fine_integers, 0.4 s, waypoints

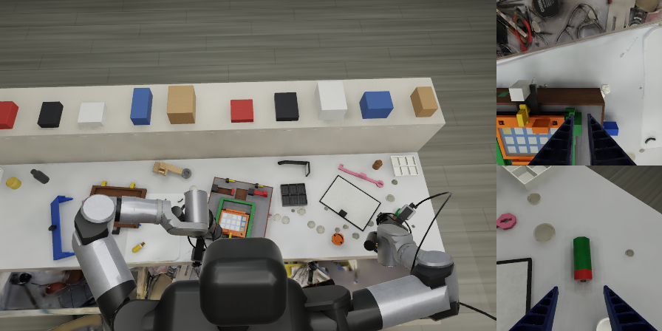R 337 -615 56, 50 -50 -71, -71 -71 0, 49. L 289 103 121, -4 1 -100, 19 98 0, 17. Camera -1 -26 1341, 42 -2 -91, -4 -100 1
33684,-61453,5559,24607,-10200,10160,4931,28946,10254,12115,-3015,-30829,-41,1680

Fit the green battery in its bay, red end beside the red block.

33677,-61454,5557,24604,-10207,10171,4910,28306,25796,11583,-2151,-29943,-32,5604
